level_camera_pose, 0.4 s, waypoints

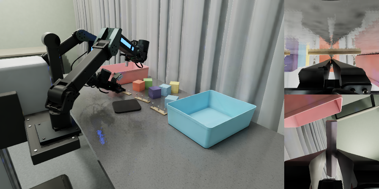R -92 237 1176, -49 19 85, -85 -30 -42, 20. L -125 447 1142, 72 45 53, -59 -1 81, 5. Camera 470, 0 39 92, 100 1 0
R477559544451519585415470458020 L469612535572545553441499581005

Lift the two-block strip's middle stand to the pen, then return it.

R477559544451519585414470458000 L468612536571546554440499580000
